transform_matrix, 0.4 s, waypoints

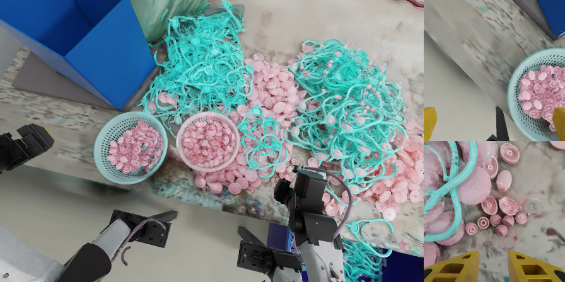R 243 -230 78, 43 -5 -90, -21 -98 -4, 21. L 160 450 310, 33 32 -89, 72 -69 1, 94. Camera 151 3 752, 27 6 -96, 22 -98 0
right matrix: 0.881 -0.206 0.427 0.243 -0.202 -0.978 -0.055 -0.230 0.429 -0.038 -0.903 0.078; gripper: 0.021
left matrix: 0.610 0.720 0.329 0.160 0.643 -0.693 0.324 0.450 0.462 0.014 -0.887 0.310; gripper: 0.094

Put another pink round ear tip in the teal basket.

right matrix: 0.906 -0.179 0.382 0.243 -0.147 -0.983 -0.111 -0.242 0.396 0.044 -0.917 0.022
left matrix: 0.611 0.720 0.329 0.160 0.643 -0.694 0.324 0.450 0.462 0.014 -0.887 0.310
